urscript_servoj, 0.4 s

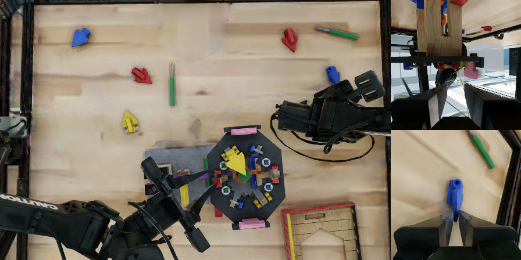R joints -13 97 38 -44 38 -129, 147 -305 21, 55 -33 -77, 34 -75 57, 7. L joints -24 103 59 16 -55 -22, -54 -3 196, 54 -80 -26, 83 56 1, 25. Camera 3 -4 870, 5 3 -100, 0 -100 -3
servoj([-0.2350, 1.6990, 0.6636, -0.7740, 0.6671, -2.2593]) # right
rq_move(233) # right
servoj([-0.4264, 1.7941, 1.0286, 0.2847, -0.9672, -0.3842]) # left
rq_move(177) # left

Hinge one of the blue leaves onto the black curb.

servoj([-0.2353, 1.6438, 0.6917, -0.8573, 0.6677, -2.2597]) # right
rq_move(255) # right
servoj([-0.4538, 1.7536, 1.0569, 0.1832, -0.9871, -0.4211]) # left
